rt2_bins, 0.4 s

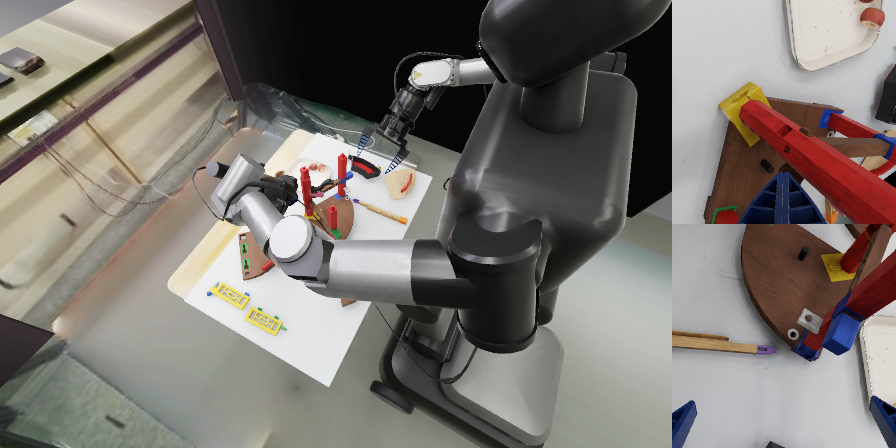R 327 -240 136, 19 67 -72, 96 4 29, 102. L 465 18 152, -8 -57 -82, -6 -82 57, 0. Camera 104 436 910, 24 -45 -86, -88 -47 0

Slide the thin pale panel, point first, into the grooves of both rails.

0 105 114 125 94 112 172 0 129 128 128 128 128 128 255
